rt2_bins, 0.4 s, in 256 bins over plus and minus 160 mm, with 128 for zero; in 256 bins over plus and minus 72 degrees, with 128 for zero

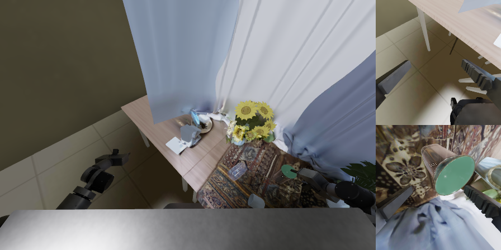R 331 -622 142, 60 -2 -80, 59 68 43, 78. L 493 425 113, 72 0 -70, 2 -100 2, 78. Base. Camera 81 1 870, 66 -1 -75, -1 -100 0

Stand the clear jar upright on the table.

0 126 176 159 142 143 130 0 128 128 128 128 128 128 2 128 128 128
